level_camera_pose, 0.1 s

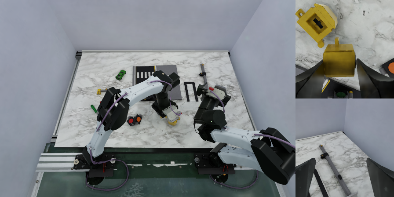R 323 607 402, 50 -20 84, 85 -10 -52, 85. L 85 765 351, 24 91 -34, -84 2 -54, 50. Camera 840, 0 87 49, 100 0 0
R581652351550480584585490448085 L521691338524591466416502446050

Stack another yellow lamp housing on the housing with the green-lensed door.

R581652351550480584585490448086 L521688337524591466416503446008
